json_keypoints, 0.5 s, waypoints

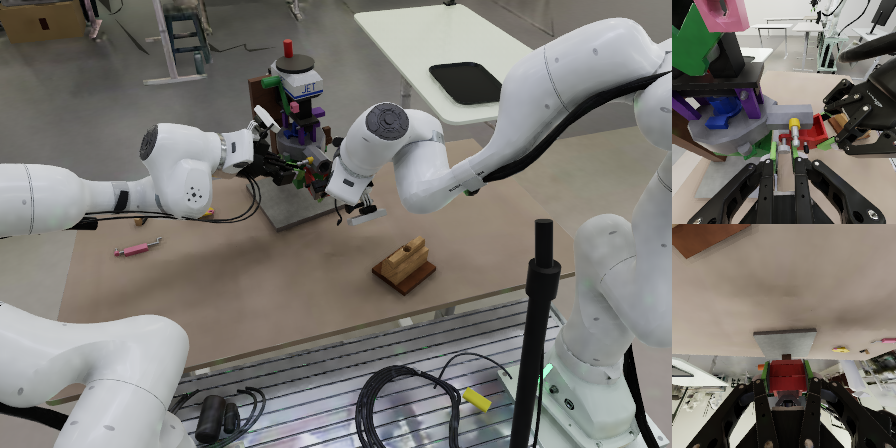R 442 0 157, 55 13 -82, -21 98 2, 55. L 504 63 188, 22 -83 -51, -97 -26 0, 24. Camera -397 231 834, 72 -21 -66, -28 -96 0
{"right": {"points": [375.8, -16.0, 255.8, 450.2, -36.5, 156.7, 434.5, 36.6, 157.9]}, "left": {"points": [477.5, 162.6, 249.2, 482.5, 57.4, 187.6, 525.3, 68.8, 187.5]}}

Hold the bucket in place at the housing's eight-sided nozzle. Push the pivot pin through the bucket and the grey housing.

{"right": {"points": [375.9, -16.1, 255.9, 446.1, -17.1, 157.0, 438.6, 17.3, 157.6]}, "left": {"points": [473.0, 180.7, 246.3, 478.0, 75.5, 184.6, 521.0, 87.0, 184.5]}}
